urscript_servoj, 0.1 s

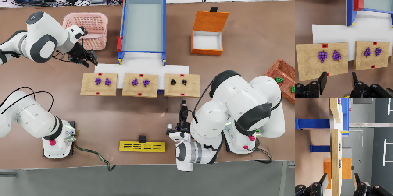R joints 91 29 24 -141 -66 75 84, 111 -195 155, 100 -6 -1, 1 0 100, 53. L joints -45 -47 8 -157 -11 122 -28, 264 278 336, -2 -34 -94, -5 -94 34, 51. Camera -304 -4 1267, 38 1 -93, -2 -100 -1
servoj([1.5910, 0.5074, 0.4147, -2.4640, -1.1535, 1.3143, 1.4651]) # right
rq_move(102) # right
servoj([-0.7831, -0.8205, 0.1482, -2.7380, -0.1998, 2.1260, -0.4939]) # left
rq_move(107) # left

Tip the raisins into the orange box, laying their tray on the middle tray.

servoj([1.5657, 0.5485, 0.3757, -2.4673, -1.2037, 1.3363, 1.4915]) # right
